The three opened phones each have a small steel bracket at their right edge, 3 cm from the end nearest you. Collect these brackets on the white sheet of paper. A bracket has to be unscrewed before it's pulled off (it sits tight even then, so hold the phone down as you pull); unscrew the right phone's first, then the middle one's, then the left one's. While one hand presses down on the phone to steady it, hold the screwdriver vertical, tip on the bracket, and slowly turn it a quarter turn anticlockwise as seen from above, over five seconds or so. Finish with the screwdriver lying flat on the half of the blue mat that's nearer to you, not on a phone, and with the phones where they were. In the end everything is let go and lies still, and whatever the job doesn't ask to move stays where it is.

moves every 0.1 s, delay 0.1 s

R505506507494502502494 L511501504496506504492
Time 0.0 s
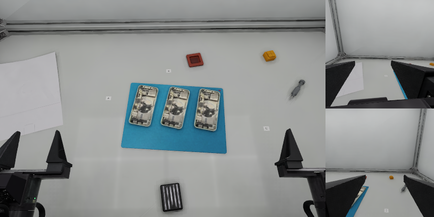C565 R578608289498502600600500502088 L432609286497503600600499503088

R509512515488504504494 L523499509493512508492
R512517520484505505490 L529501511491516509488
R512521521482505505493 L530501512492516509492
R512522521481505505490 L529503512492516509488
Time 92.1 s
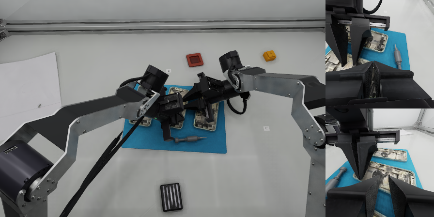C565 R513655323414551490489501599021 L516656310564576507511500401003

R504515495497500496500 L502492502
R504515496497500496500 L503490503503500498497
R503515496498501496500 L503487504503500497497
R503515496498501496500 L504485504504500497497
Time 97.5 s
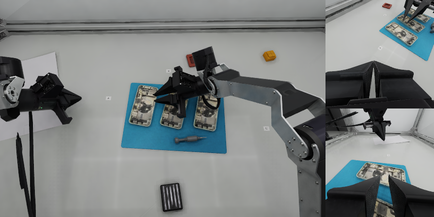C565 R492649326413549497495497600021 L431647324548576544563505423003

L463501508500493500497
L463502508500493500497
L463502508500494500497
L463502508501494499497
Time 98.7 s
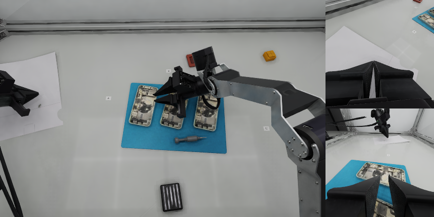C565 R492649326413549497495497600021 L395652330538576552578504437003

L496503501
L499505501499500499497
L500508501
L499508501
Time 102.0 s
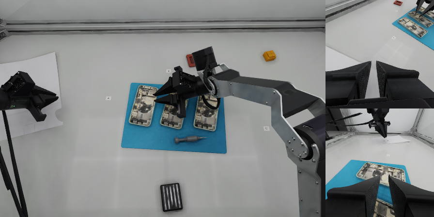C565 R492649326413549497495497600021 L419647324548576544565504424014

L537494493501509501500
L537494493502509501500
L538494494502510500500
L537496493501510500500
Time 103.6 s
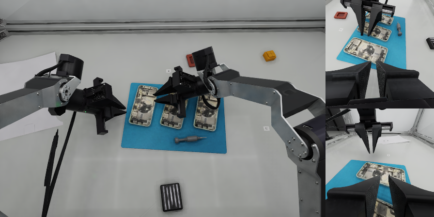C565 R492649326413549497495497600021 L471647313564575516519504402014

L524506496500507500500
L515504498500504500500
L511503499501503500500
L511503500501503500500
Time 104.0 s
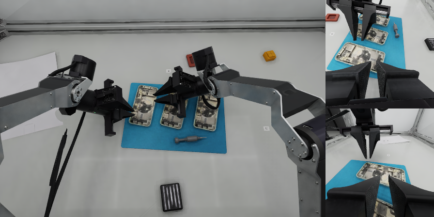C565 R492649326413549497495497600021 L477649312565575511513504401014

L513504498500503500500
L511503499500503500500
L509502499
L509502500500502500500
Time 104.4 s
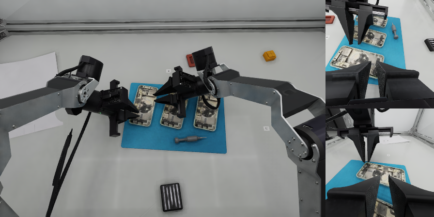C565 R492649326413549497495497600021 L481650311565575509509504400014

L509503499500503500500
L509503499
L506502499
L503501500
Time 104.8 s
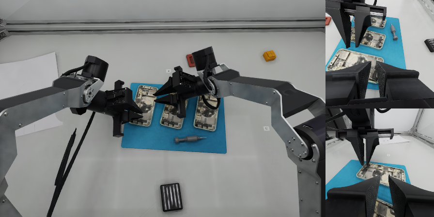C565 R492649326413549497495497600021 L483651311565575507506504400014

hold
hold
hold
hold
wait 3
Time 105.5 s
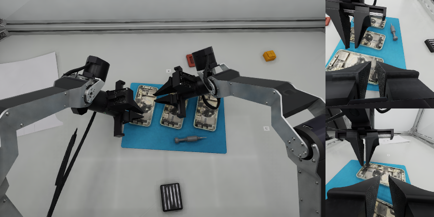C565 R492649326413549497495497600021 L484651311565575507506504400014

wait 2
R491507499499500499500 L509506501499500501500
R481513498498500499500 L518511502498500501500
R481515496498500499500 L517512500
R487514495498499499500 L509509501498501500500
R495513497498500498500 L502506501
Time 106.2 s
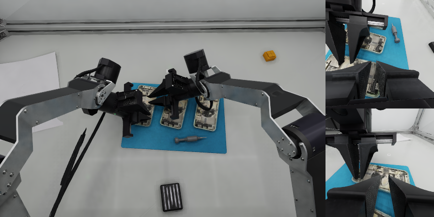C565 R487653325413550496495499600021 L489655311565576505506502400014

R500512498498500498500 L500505501
R503514496497500498500 L498507498498500502500
R504517494496501497500 L497509496497499502500
R504515495496501497500 L497508496497499502500
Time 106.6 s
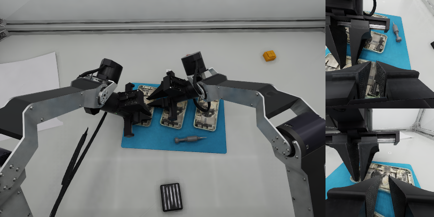C565 R486655325414550496495500600021 L489656311565576504506500400014

R504515495497501497500 L497507497
R504515495497501497500 L498506498
R504515495497501497500 L498506497
R504515495497501496500 L498506497
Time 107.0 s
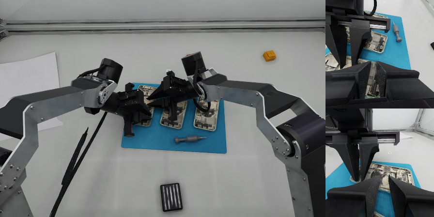C565 R486655325414550496495500600021 L489656311564576504506500400014

R504515496497501496500 L498506497499500502491
R504515495497501496500 L498506497499500502491
R504514496497501497500 L497506499
R504514496497501497500 L497505498
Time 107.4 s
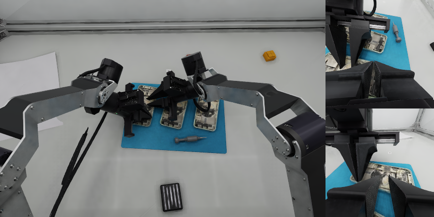C565 R486655325414550496495500600021 L490656311565576504506499400005

R504514496497501497500 L497505498
R504514495497501497500 L497505498
R504514496497501497500 L497505498499500502496
R504514495497500497500 L497505498
R504514496497501496500 L498505498
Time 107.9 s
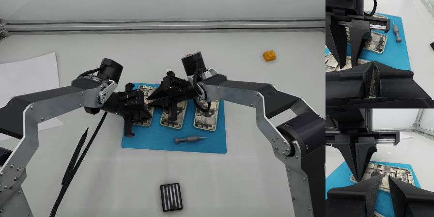C565 R486655325414550496495500600021 L490656311564576504506499400003

R504514495497501496500 L498505498
R504514495497501496500 L498504498
R504514495497501496500 L499499501501500500497
R504514496497501496500 L501495503502500499497
R504514495497501496500 L501495503
R504514496497501497500 L501493503503501499497
R504514496497501497500 L502490504504501498497
R504514495497501496500 L502488505504501497497
R504514495497501496500 L503485506505501497497
R504514495497501497500 L503485505505501497497
R504514496497501497500 L503483506505501496497
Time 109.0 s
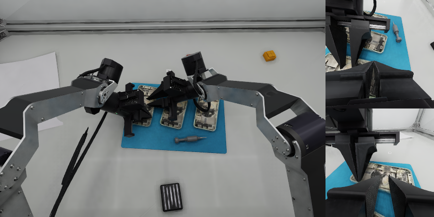C565 R486655325414550496495500600021 L490656311564576504506500400003

R504514496497501496500 L504480507506501495497
R504514495497500496500 L504479507506501496497
R504514495497501496500 L504480506505501496497
R504514495497501497500 L504481506505500496497
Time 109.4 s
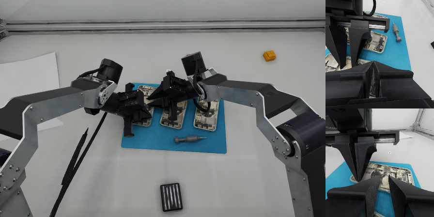C565 R486655325414550496495500600021 L490656311565576504506501400003

R504514496497501497500 L504481506505500496497
R504514496497501497500 L503481506505501496497
R504514495497501497500 L503481506504501496497
R504514495497501497500 L504481506504501496497
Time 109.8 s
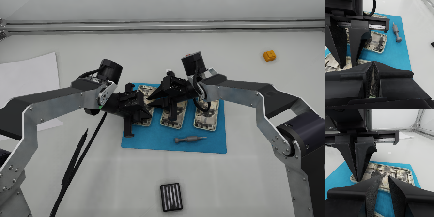C565 R486655325414550496495500600021 L489656311565576505506502400003

R504514496497501497500 L504483506504500496497
R504514495497500496500 L503487505504500498497
R504514495497500496500 L499502499
R504514496497501497500 L498507496
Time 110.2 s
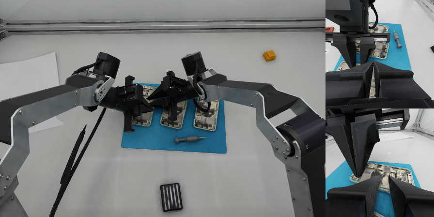C565 R486655325414550496495500600021 L491649314568572509505508400003

R504514495497501497500 L498506497
R504514495497501497500 L499505497
R504514496497501497500 L499504498
R504514496497501497500 L499503499
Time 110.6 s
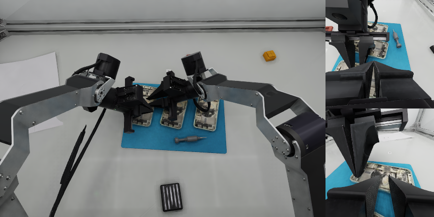C565 R486655325414550496495500600021 L491650314568573509505507400003

R504514496497501497500 L499502500
R504514496497501497500
R504514496497501497500
R504514495497501497500
R504514496497501497500
R504513496497501497500
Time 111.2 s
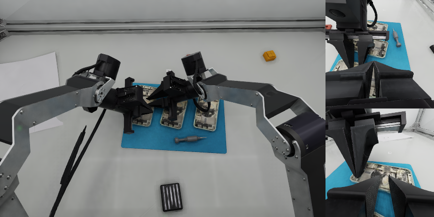C565 R486655325413550496495500600021 L491650313568573508505506400003

R504514496497501497500
R501503499500500499500 L489494498501500499497
R499493501502500501500 L478488497503500499497
R499488501 L468485501502495499497
R499484501503500501500 L468482505502490499497
R503481499503501501500 L467485506502488499497
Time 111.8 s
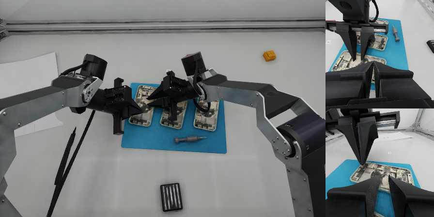C565 R487655325414551497496499600021 L480648313566574513512506401003

R508480497502502502500 L466488505502487500497
R515478496502504502500 L465490506502487500497
R520478496503505501500 L465491507502487500497
R524478496503507501505 L464492507502487500497
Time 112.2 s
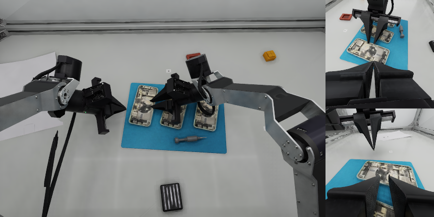C565 R492653322415553500501500600021 L467647315563574523529505404003

R524478495502507501505 L464492507502487500497
R525478495503507501506 L464493507502486500497
R524478495503508502500 L464493508502486501497
R524479495503508502505 L464494507503487501497
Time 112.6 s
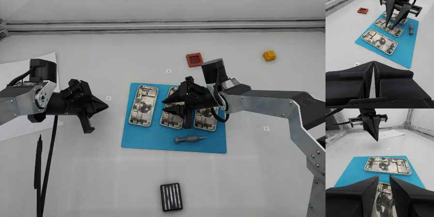C565 R502650319416554509512501599028 L453647316558575533546503412003

R524479495503508501500 L464493508503487500497
R524480495502508501505 L464494507502487500497
R524479495503508502500 L464494508502487501497
R524480495503508502505 L464494508503487501497
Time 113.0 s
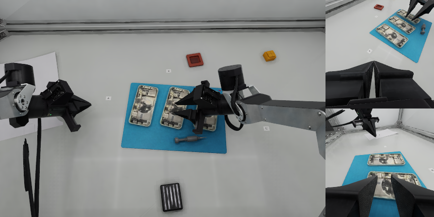C565 R511647316419556518523501597033 L440647318551575542561502421003

R524480495503508501500 L463495508503487501497
R523480495503508501505 L463495507503487501497
R523480496503508501500 L463496507502487501497
R522481496503508502505 L463498507502488500497
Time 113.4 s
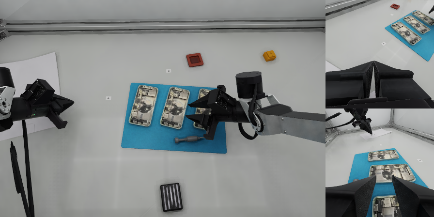C565 R520645313422557527534502594039 L426647320542575551575503433003

R521481496503508502500 L463499508502488500497
R521482496504508501500 L463501508501488500497
R521482496504508501500 L464502507501489501497
R521482496504508502505 L463502508501489501497
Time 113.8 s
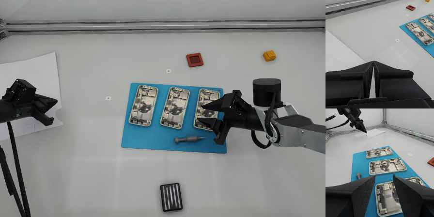C565 R529642310426558535544502590042 L413648322534575556584503446003

R520482496503508502505 L462503508501489500497
R520482497503508501505 L462504508502489500497
R520483496503508501500 L463506507502489501497
R520484495503508501500 L464507507501490501497
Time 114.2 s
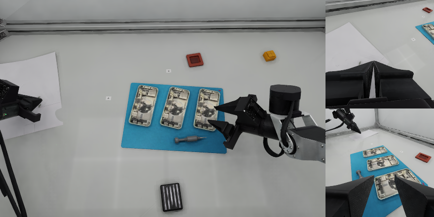C565 R536639309431558544554501584049 L399650324525575561592502460003

R520485495503508501500 L464508507501491500497
R524483494503510501500 L476510506500494500497
R527483493503512501500 L489512504499498500497
R518485495503508501500 L498507503
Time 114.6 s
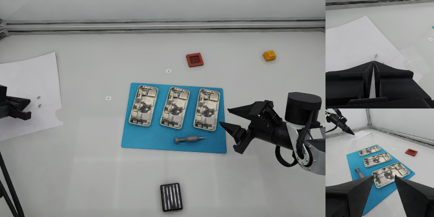C565 R545637306438558553565501576049 L390655325521576561595500468003

R516485496503507501500 L499504503
R517486496503508501500 L499502503501500500497
R518486496503508501500 L499502503
R510487498503504501500 L500501502
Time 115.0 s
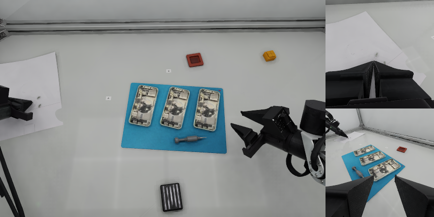C565 R552635304444558559573501569049 L390657325521577561595499468003

R508488499503504501500 L499499503
R508489499503504501500 L499499502
R508490498503504501500 L500499502
R508490499503503501500 L500499502
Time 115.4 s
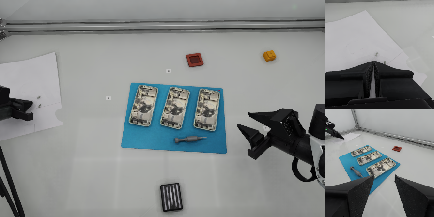C565 R555634303447558562577500564049 L390658325521577561595500468003

R507490499502503501500 L500499502
R507490499502503501500 L500499502500500500497
R506490499503503501500
R504491500503502501500
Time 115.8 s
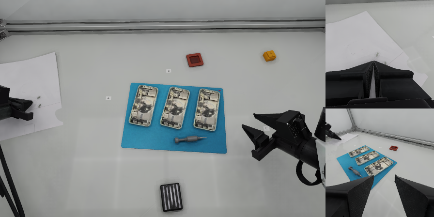C565 R558633302450558565580501561049 L389657325521576561595500468003

R501492500
R500492501
R499493501
R499493501
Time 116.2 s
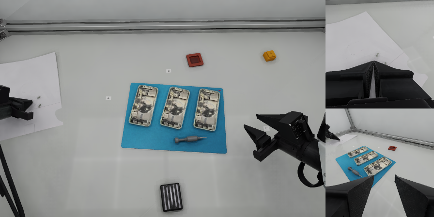C565 R559633302451558565580501560049 L390657326521576561595500468003

R499493501
R499494501
R499496501
R499498501
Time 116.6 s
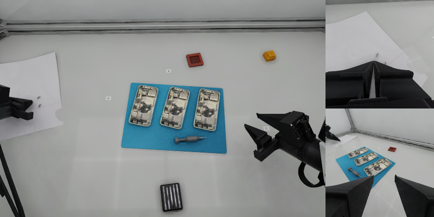C565 R558631302451557566580500560049 L390657325521576561595500468003

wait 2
L499500500500500500514
L499500500500500500512
L500500500500500500509
hold
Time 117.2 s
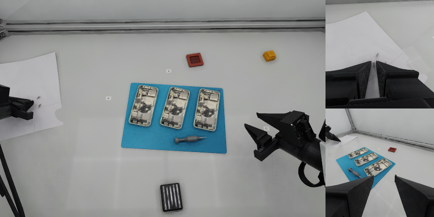C565 R558631302450556566580500560049 L390657326521576561595500468014

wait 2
L500496500501500501500
L500493500
L498482498504500503500
L497472495506500504500
L494461487508501506526
L491458478509500507526
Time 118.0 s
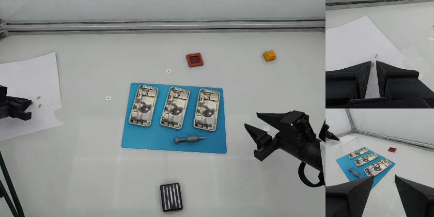C565 R558631302450556566580500560049 L389651323518575564594506467025

L490461467508500506515
L491465460508500506500
L494479473505499504500
L499490490
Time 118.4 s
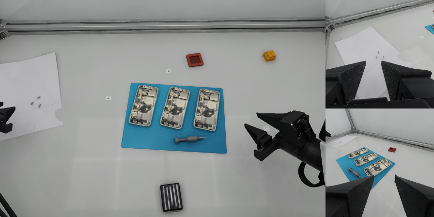C565 R558631302450556566580500560049 L385639311511570571594516470039

L502497499
L501496500
L501495501
L501495501
L500495501
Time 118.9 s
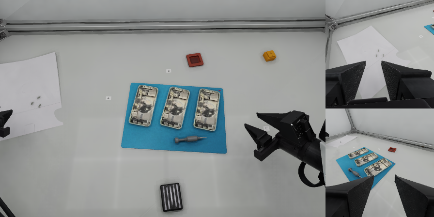C565 R558631302450556566580500560049 L385639311511570570594515470039

L501496501
L500498500
hold
hold
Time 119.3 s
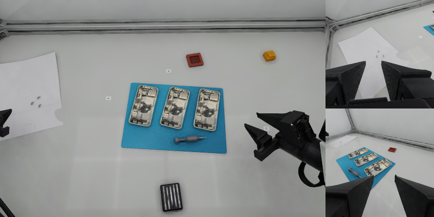C565 R558631302450556566580500560049 L385638311511569571594516469039

hold
hold
hold
hold
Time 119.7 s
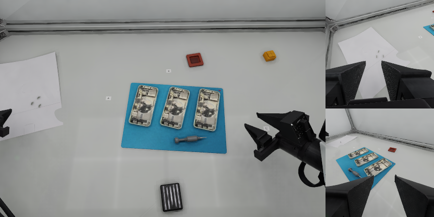C565 R558631302450556566580500560049 L385638311511569571594516469039

hold
hold
hold
hold
